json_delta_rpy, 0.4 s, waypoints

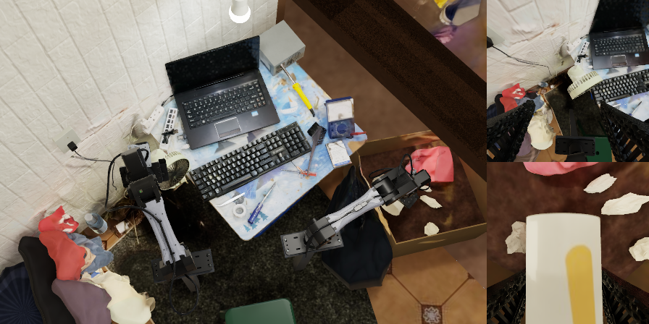R 169 -671 95, 9 -14 -99, -80 -61 1, 81. L 269 275 710, 53 2 -85, 1 -100 -2, 93. Camera -355 84 2518, 31 -6 -95, -19 -98 0

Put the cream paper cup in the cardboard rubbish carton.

{"right": {"position": {"x": -2.8, "y": 4.0, "z": -41.1}, "rotation": {"roll": 0.8, "pitch": -0.1, "yaw": -1.1}, "grip": 0.85}, "left": {"position": {"x": 0.0, "y": -0.1, "z": 0.0}, "rotation": {"roll": -0.1, "pitch": 0.0, "yaw": 0.0}, "grip": 1.00}}
